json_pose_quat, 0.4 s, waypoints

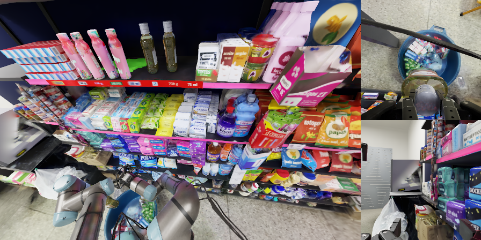R 319 534 1000, 30 95 0, 95 -30 0, 87. L 168 583 923, 0 0 -100, -8 100 0, 34. Camera 80 -16 1773, 69 16 -70, 15 -99 -8
{"right": {"position": [0.319, 0.534, 1.000], "rotation": [0.419, -0.568, -0.419, -0.571], "gripper": 0.087}, "left": {"position": [0.168, 0.583, 0.923], "rotation": [0.001, 0.038, -0.999, 0.000], "gripper": 0.034}}

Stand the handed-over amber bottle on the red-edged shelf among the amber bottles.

{"right": {"position": [0.214, 0.508, 0.845], "rotation": [0.497, -0.504, -0.495, -0.505], "gripper": 0.088}, "left": {"position": [0.167, 0.583, 0.922], "gripper": 0.000}}
